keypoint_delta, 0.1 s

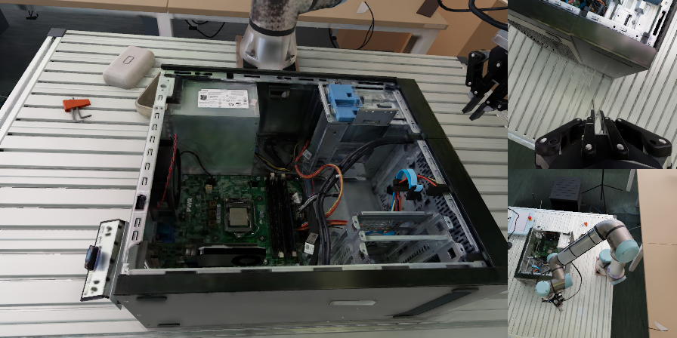R 439 341 423, 0 100 0, -44 0 90, 14. Camera 484, 8 80 60, 99 -10 0

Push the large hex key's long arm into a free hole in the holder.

R559579530501500506499500495
